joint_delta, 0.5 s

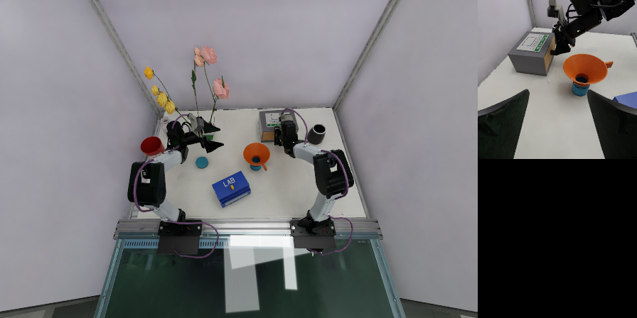R joints 17 103 59 9 10 7, 463 -194 85, 82 7 -57, -8 100 1, 39. L joints -4 94 49 44 70 1, 373 119 229, 27 -96 0, -96 -27 -1, 86. Camera -170 0 962, 50 3 -87, 0 -100 -3

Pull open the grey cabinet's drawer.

R490572546529478495501 L500500500500500500501
